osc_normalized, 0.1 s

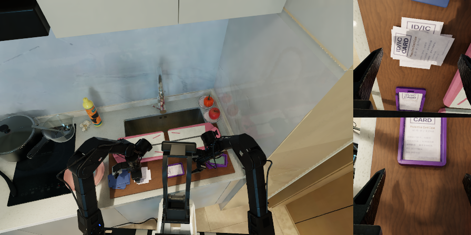R 313 -57 53, -18 73 -66, 97 25 1, 86. L 254 194 69, -1 0 -100, 96 27 -1, 82. Camera -104 2 1071, 57 1 -82, 4 -100 1

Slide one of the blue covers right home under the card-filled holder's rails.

[-0.008, 0.047, -0.023, 0.000, 0.000, 0.000, -0.86, -0.021, 0.095, 0.001, 0.000, 0.000, 0.000, -0.76]
